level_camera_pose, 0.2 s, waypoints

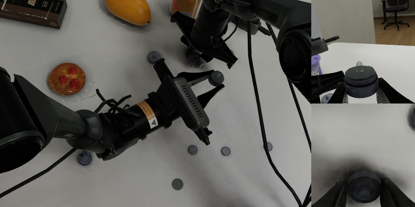R 165 693 412, -1 100 0, 74 0 -67, 29. L 168 586 295, 85 6 53, 53 7 -85, 25. Camera 708, 10 92 39, 99 -10 0
R541673353499600500574500433029 L542647324585506553553507415025

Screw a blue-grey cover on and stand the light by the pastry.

R542669353499600500578500438017 L542647323585506553553506415005
